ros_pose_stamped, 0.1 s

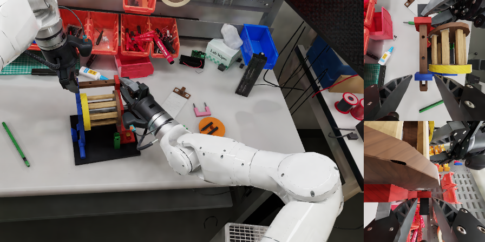R 609 37 179, 73 69 0, 0 0 100, 30. L 579 171 185, 5 -22 -97, -96 -28 1, 46. Camera -15 -8 858, 60 -15 -79, 0 -98 18
right_pose: {position: {x: 0.6093, y: 0.0368, z: 0.1788}, orientation: {x: 0.281, y: 0.649, z: 0.650, w: 0.279}}
right_gripper: {position: 0.0295}
left_pose: {position: {x: 0.5788, y: 0.1713, z: 0.1851}, orientation: {x: 0.794, y: -0.598, z: 0.089, w: 0.073}}
left_gripper: {position: 0.0461}

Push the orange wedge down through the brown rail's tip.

right_pose: {position: {x: 0.5965, y: 0.0242, z: 0.1788}, orientation: {x: 0.282, y: 0.649, z: 0.649, w: 0.280}}
right_gripper: {position: 0.0297}
left_pose: {position: {x: 0.5777, y: 0.1896, z: 0.1938}, orientation: {x: 0.788, y: -0.605, z: 0.089, w: 0.069}}
left_gripper: {position: 0.0459}
